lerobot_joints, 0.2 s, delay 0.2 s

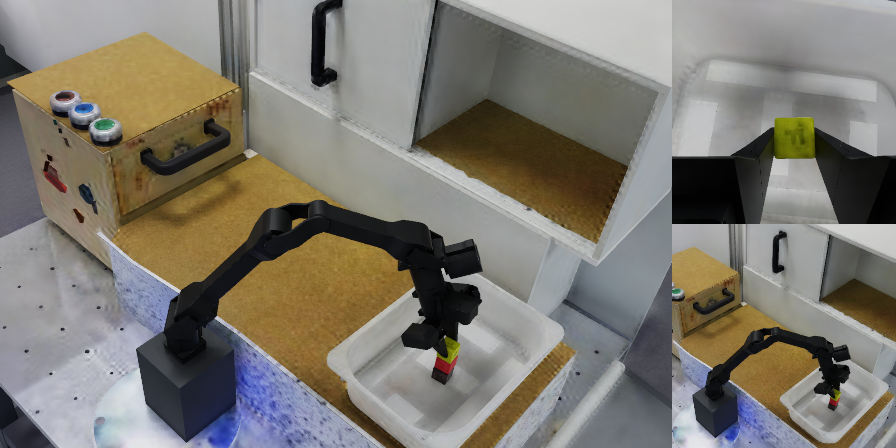R joints -47 128 110 -50 17 33, 317 -418 93, 3 -47 -88, -99 -10 2, 28. Camera -565 -838 1184, 59 48 -65, 67 -74 6
{"j1.pos": -47.2, "j2.pos": 127.9, "j3.pos": 110.3, "j4.pos": -49.9, "j5.pos": 17.3, "j6.pos": 33.2, "grip.pos": 32}

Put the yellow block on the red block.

{"j1.pos": -47.2, "j2.pos": 127.6, "j3.pos": 109.7, "j4.pos": -49.5, "j5.pos": 17.4, "j6.pos": 33.3, "grip.pos": 71}
